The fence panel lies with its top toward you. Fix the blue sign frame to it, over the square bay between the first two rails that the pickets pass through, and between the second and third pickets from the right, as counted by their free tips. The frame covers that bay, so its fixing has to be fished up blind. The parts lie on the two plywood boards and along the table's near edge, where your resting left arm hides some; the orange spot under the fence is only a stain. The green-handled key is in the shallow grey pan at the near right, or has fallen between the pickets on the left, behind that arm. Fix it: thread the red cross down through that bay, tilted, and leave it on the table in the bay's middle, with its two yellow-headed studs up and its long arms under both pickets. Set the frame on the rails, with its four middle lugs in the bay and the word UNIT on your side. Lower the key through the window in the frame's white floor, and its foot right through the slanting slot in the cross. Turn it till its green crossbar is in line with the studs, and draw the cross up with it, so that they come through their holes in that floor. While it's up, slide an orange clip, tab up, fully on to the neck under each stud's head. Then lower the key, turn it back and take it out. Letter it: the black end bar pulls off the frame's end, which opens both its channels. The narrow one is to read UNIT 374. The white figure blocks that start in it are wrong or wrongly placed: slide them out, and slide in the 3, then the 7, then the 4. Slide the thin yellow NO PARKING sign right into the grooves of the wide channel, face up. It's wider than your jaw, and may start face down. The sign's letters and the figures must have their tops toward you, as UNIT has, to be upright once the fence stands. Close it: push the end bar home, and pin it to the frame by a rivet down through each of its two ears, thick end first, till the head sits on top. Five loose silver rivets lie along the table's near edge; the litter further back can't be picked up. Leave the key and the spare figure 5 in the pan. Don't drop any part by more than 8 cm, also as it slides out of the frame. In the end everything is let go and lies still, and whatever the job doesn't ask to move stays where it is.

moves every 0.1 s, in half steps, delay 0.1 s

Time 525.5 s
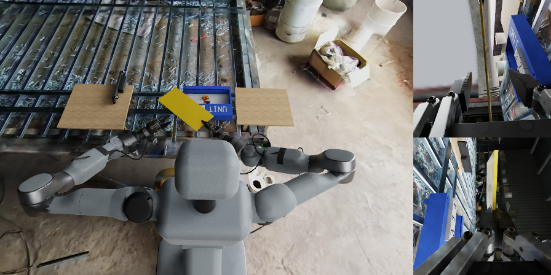C559 R501735421427500568507400507003e636698340 L462736424580500561500600500049e365693308

R500504502458500539498
R502504502438500557498
R503504504435500559498
R502502502435500559498
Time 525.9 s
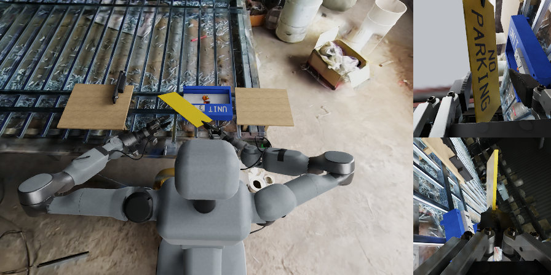C559 R501735421426500568536416539003e636700339 L462736424580500561500600500049e365693308

R502502502433500562498e502528489
R500504500433500562498e502530489
R500502500433500562498
R498502498435500561498
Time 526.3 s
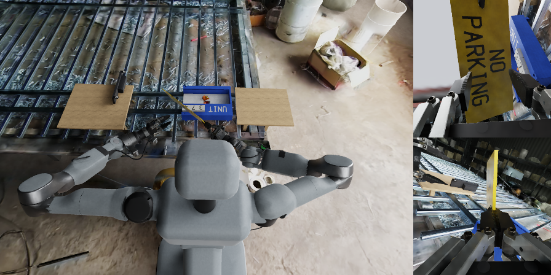C559 R501735421427501568567478571003e636705338 L462736424580500560500600500049e365693308

R498500498435500561498
R495502495435498561498
R493498493435498563498
R493498493435498563498e500534486
